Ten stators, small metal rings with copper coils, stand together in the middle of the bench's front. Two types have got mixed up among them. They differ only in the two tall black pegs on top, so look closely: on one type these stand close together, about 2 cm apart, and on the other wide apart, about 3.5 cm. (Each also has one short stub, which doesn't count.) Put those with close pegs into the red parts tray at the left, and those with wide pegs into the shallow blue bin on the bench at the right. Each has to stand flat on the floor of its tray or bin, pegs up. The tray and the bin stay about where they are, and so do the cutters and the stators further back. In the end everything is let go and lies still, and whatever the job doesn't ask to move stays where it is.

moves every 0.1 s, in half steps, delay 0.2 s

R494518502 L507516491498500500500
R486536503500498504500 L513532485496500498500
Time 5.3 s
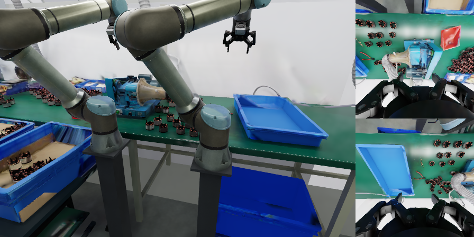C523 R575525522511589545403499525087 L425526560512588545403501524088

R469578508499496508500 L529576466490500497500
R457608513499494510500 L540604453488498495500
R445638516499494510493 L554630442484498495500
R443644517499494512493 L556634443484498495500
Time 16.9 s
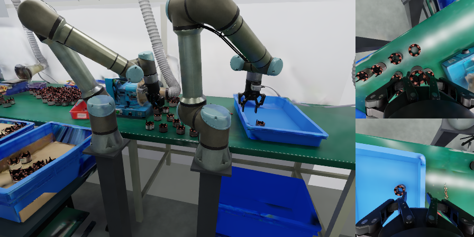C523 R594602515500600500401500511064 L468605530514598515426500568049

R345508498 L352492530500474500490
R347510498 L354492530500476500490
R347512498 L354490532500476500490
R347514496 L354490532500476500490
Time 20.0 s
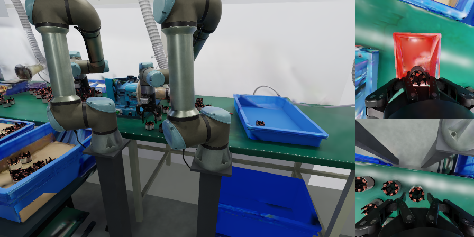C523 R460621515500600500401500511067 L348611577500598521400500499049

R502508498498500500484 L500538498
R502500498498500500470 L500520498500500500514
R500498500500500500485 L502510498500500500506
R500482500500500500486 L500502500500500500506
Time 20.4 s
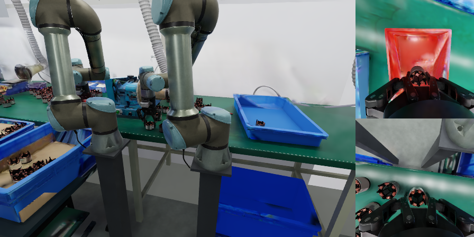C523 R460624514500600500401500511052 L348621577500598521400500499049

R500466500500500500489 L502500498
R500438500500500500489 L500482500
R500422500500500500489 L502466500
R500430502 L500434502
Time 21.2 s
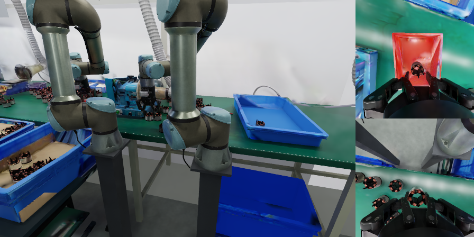C523 R460610514500600500401500511049 L348610577500598520400500499055

L500488502
hold
hold
R516498499
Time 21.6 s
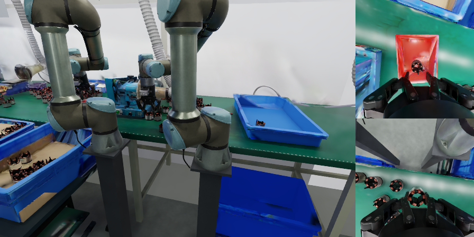C523 R460609514500600500401500511049 L348606577500598520400500499055

R532496497
R575492490
R605490486
R637488481 L511500489
R643488483 L522500478
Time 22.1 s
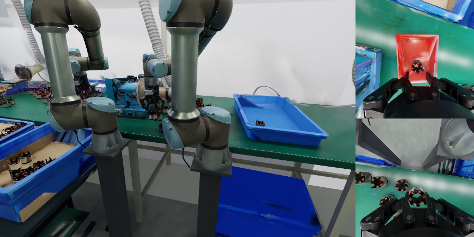C523 R469608513500600500401500511049 L348605577500598521400500499055

R649486480 L556500447498502500504
R647486480 L581500427496504500500
R649486480 L605498411494504500509
R647488482 L613500413494504500505
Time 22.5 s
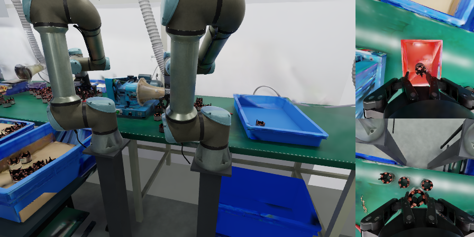C523 R495605510500600500401500511049 L354605571500598520400500500057

R647488480 L622500416494504500508
R647488480 L626502420494504500500
R649486480 L631504429494502500500
R649486480 L633504435494502500500
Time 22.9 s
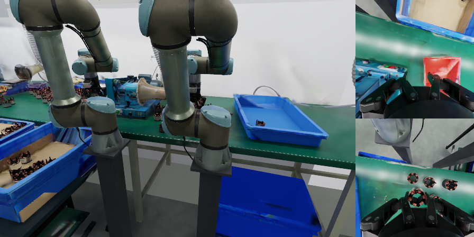C523 R523603507500600500401500511049 L376605556501599516400500502065

R647488480 L638506445494502500500
R645488481 L639506451494504500500
R647488482 L643508461494504500500
R647488480 L644508465494504500500
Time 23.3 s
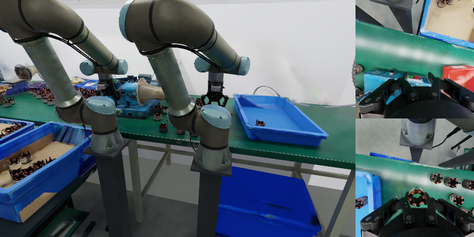C523 R550600503500600500401500511049 L401605544501599513400500504067

R649492482 L644510473492502501500
R649494482 L645510479492504501500
R649498482 L646512491494504500500
R647500482 L648512496494504500500
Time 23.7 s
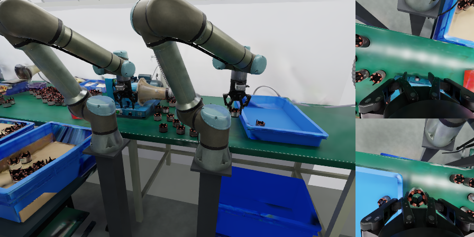C523 R578598500500600500401500511049 L428607539501600508400500506067

R641516483 L649512504494502500500
R635534483 L649512508494502500500
R589572489 L646514517494504500500
R550600494 L642516523494504500500
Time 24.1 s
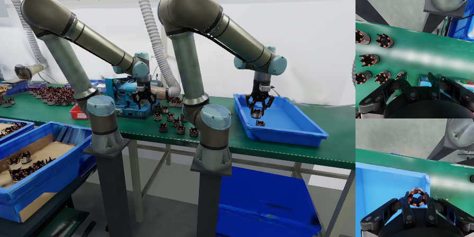C523 R605599497500600500401500511049 L455608538500600505400500508067

R510602499 L622514522494502500500
R504586500 L604514520496502500500
R498558500 L569510513
R498546500 L547508508
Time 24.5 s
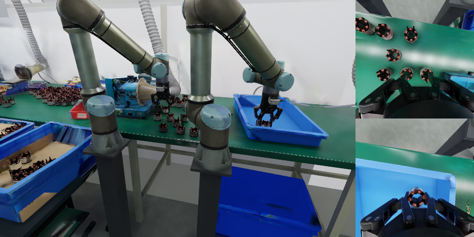C523 R614615496500600500401500511049 L480611542500600501401500510067

R498522500 L520502502
R498512500 L508502501
hold
hold
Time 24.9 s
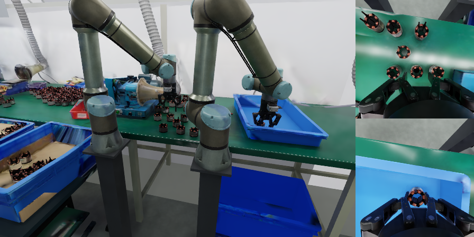C523 R614622496500600500401500511049 L488612544500600501401500511067

hold
R498502500500500500514 L500514500
R498502500500500500514 L500524500
R500500500500500500514 L500544498
R500500500500500500505 L500556498
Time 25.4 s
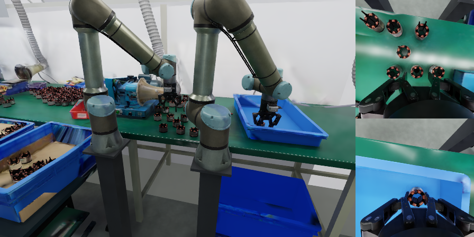C523 R614622496500600500401500511053 L488613544500600501401500511067

R500494500 L500552498
R500488500 L500536498
R500472500 L498516498498500500484
R502462500 L498506498498500500484
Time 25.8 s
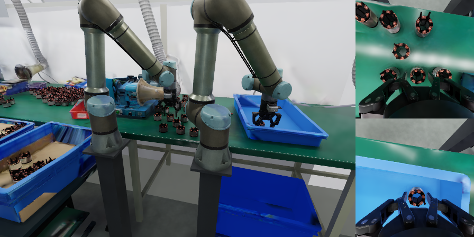C523 R614622496500600500401500511063 L488621544500600501401500511067

R502446500 L498500500498500500470
R502438500 L500498500500500500484
R502436500 L500482502500500500486
R502440500 L500466500500500500488
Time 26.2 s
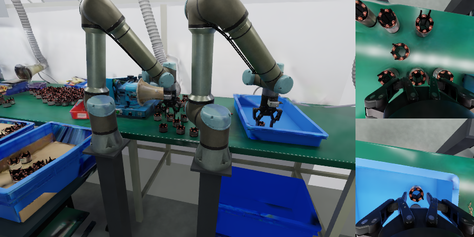C523 R614615496500600500401500511063 L488623543500600500401500511050

R500452500 L502436502500500500488
R500460500 L502420502500500500488
R500476500 L502430502
R502482500 L500452500
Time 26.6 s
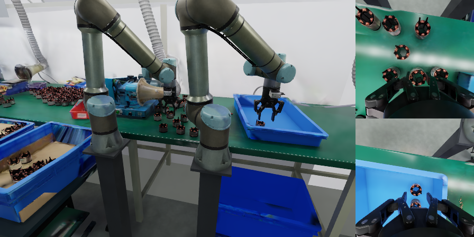C523 R614605496500600500401500511063 L488615543500600499401500511049

R502492500 L500480500
R502494500 L500490502
L500498500
hold
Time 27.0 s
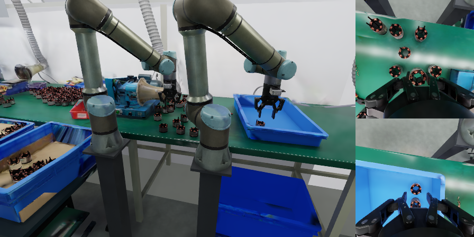C523 R614602496500600500401500511063 L488607543500600500401500511049

L484498495500502500490
L467496489500504500490
L422494474500510500490
L391492462500512500490
R482500505 L360492455500516500490
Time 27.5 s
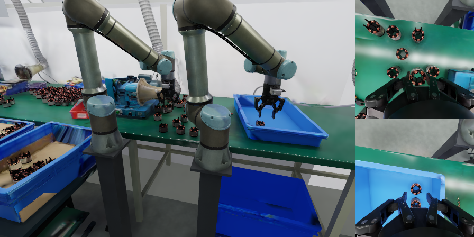C523 R614602496500600500401500511063 L484607542500600500401500513049

R463500509 L354490455500516500490
R415500521 L349490464500518500490
R382500527 L347490470500518500490
R354502536500500500505 L344490482500528500490
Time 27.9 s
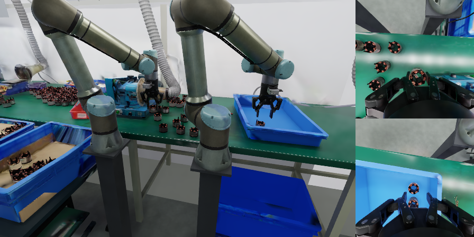C523 R609602497500600500401500511063 L459605534500600500403500522049

R348506536500500500505 L345490490500538500490
R344510536 L344490504500550500490
R344512536 L344492510500556500490
R344516536 L345492522500560500490
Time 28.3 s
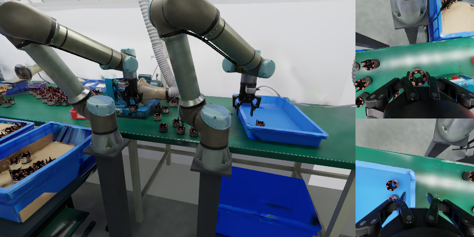C523 R584602503500600500401500511067 L430603531500600500409500541049

R346518534 L348490530500560500490
R346518534 L349490540500560500490
R346518536 L349492544500560500490
R344520536 L354496558500562500490
